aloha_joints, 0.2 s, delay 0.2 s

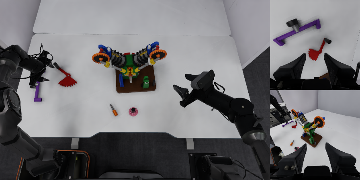R joints -1 63 -34 72 39 -95, 291 -184 237, 65 59 -49, 67 -74 0, 61. L joints 22 113 -79 -14 53 -45, 398 409 94, 19 -12 -97, 93 -28 22, 59. Camera -1 3 849, 39 -1 -92, 1 -100 2
[0.392, 1.967, -1.382, -0.240, 0.931, -0.785, 0.59, -0.022, 1.108, -0.592, 1.263, 0.674, -1.656, 0.61]

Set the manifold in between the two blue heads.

[0.475, 2.084, -1.456, -0.099, 0.979, -0.986, 0.60, -0.022, 1.108, -0.592, 1.263, 0.674, -1.656, 0.60]
